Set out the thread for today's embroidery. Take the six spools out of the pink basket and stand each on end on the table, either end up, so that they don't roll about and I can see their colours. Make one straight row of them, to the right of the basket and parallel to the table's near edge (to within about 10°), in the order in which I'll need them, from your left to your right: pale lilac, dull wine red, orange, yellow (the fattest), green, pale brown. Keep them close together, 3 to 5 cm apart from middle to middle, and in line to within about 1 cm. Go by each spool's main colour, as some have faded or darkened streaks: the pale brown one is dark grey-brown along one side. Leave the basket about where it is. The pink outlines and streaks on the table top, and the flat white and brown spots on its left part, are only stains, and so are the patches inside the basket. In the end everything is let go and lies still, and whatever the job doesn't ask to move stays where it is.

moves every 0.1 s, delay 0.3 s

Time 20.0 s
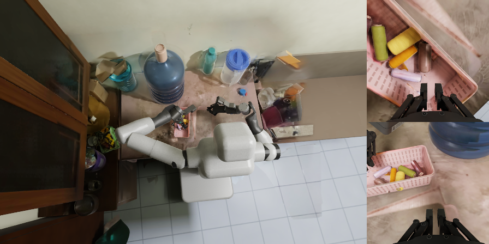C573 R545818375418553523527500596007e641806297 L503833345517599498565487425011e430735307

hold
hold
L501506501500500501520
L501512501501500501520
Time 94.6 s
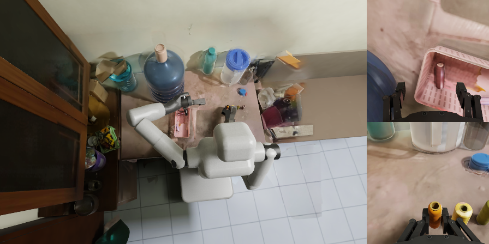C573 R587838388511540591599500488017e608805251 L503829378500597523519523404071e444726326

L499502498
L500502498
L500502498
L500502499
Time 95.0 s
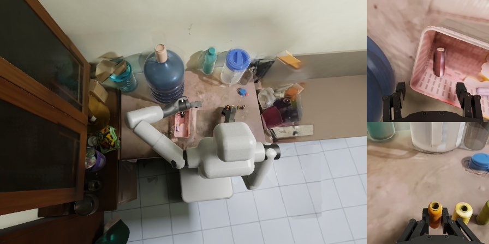C573 R587838388511540591599500488016e608805251 L498831376495597524520525405071e442728324

L500502499
L500501499
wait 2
R500502500 L499506499500499500460
R500503500 L497512498500498500460
R501503501e519504508 L497512498499498500467
R501503501e524505510 L499512499499499500487
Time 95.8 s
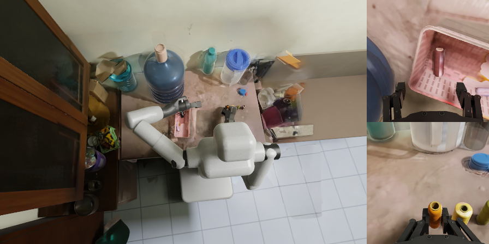C573 R587838388511540591599500488016e608805252 L497832376495597524520525405065e442728324

R499501502 L500513501
R498501501 L501514500
R500502501e513502507 L500515500e505503506
R500502501e517503509 L500515499e505503506
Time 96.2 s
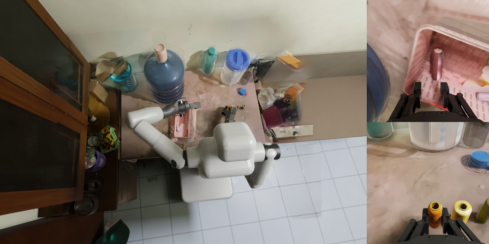C573 R587840388511540591599500488016e613806254 L496837375494597523522524406027e442731325

R500501502500499499490 L499515499
R499501502 L500515499
R500502502 L500515500
R500504501e510501506 L500511500
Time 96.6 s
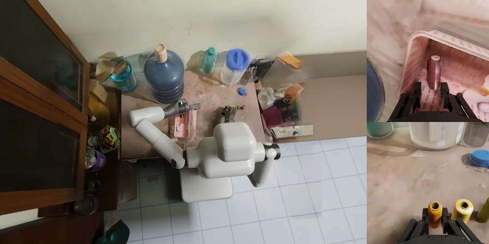C573 R587841388511540591599500488016e617807256 L497843375494597523522524406027e443733327

R500504501e512501507 L500507500
R500504501 L501504498496498499500
R500505501 L502503495492496497500
R500506500 L502501496491495497500
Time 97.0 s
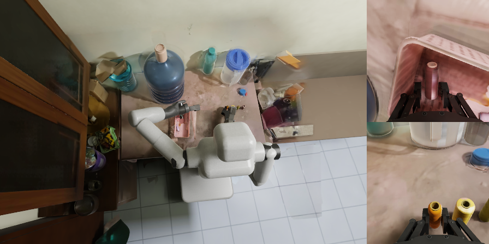C573 R587842388511540591599500488016e619807257 L497848375494597523522524405027e445736328

R500505501 L502501496490495497500
R500505501 L502501496490496497500
R500504501e507501505 L502501496490495497500
R500503501500500500514e507501505 L500500499494497498482
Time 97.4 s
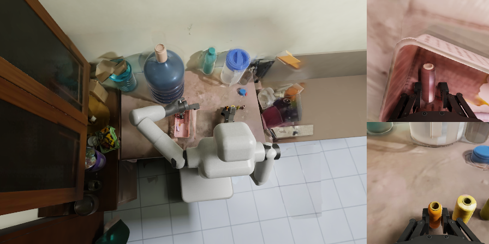C573 R587844388511540591599500488016e621807258 L497850373497599511529512405026e446736330

R500501501500499500511 L499499503499499500482
R500501500500500500508 L500499502501500500489
L500499501501500500492
L500499501500500500492
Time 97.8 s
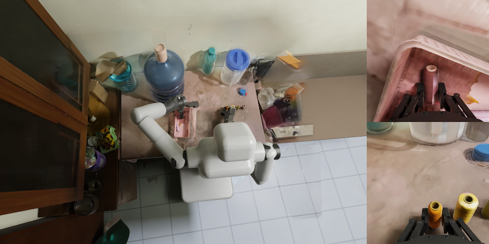C573 R587845388510540591599500489022e622808259 L498850371500600499534499406018e448735332

L500499501500500500492
R500493501 L500498502
R500488501 L500497501
R500485500 L500497500
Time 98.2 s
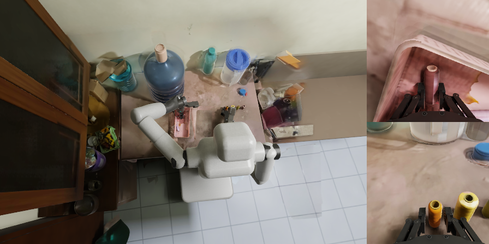C573 R587845388511540591599500488026e622808259 L497850371500600499534499406017e448735332

R501487499 L500497500
R500489499 L500497500
R500491499 L500498500
R500493499
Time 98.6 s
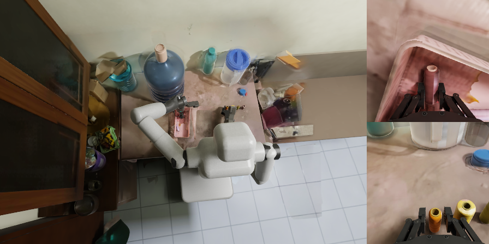C573 R587841388511540591599500488026e622808259 L498849371500600500533500406017e448735331

R500494499 L500498500
R500494499e505500502 L500498500
R500494499e506500502 L500498500e497503497
R500494500 Le497503498
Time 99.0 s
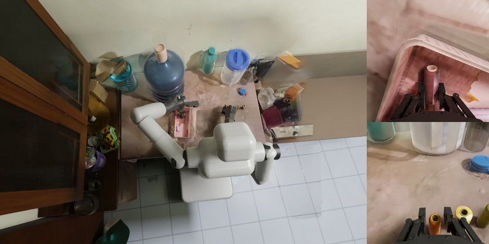C573 R587837389511540591599500488026e622807259 L498849371500600500533500406017e448734331

R500494500 L501500498
R500495500 L500500498
R500495500
R500496500 L500500499
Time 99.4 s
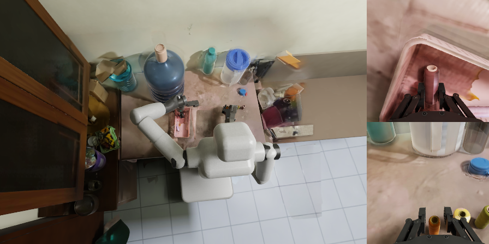C573 R587835388511540591599500488026e623807259 L497848372500600500533500406017e447735331

R500496500
R500497500 L500499500
R500496500
R500496500
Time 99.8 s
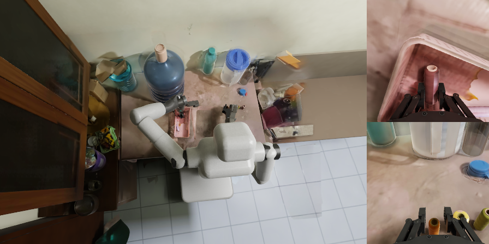C573 R587833388511540591599500488026e624807259 L498848371500600500533500406017e447735331

R500496500 L500499500
R500497500
R500497500 L500498501
R500497500 L500498501
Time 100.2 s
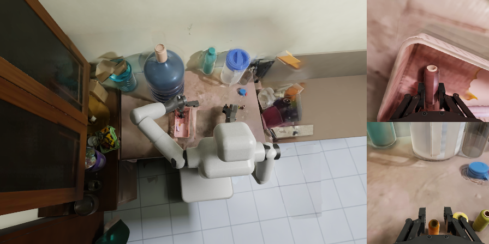C573 R587831388511540591599500488026e624807259 L498848371500600500533500406017e447735331

R500496500
R499496500
R499497500
hold
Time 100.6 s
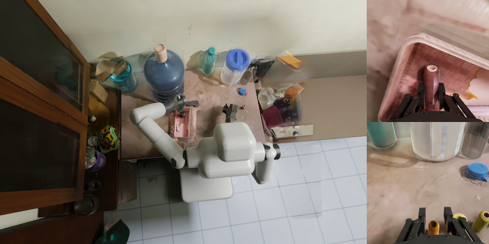C573 R587830388511540591599500489026e623807259 L498848371500600500533500406017e447735331

hold
hold
hold
R500500500500500500509 L500494500
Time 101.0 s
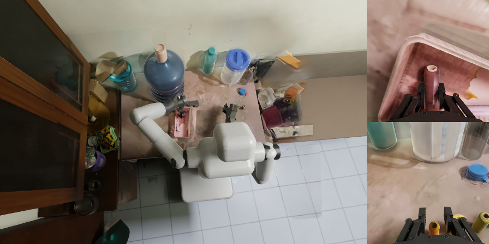C573 R587829388511540591599500488026e623807260 L498848371500600500533500406017e447734331

R500500500500500500509 L500488500
R500500500500500500506 L500485501
L500488501
L500488501
L500487500
L501485500
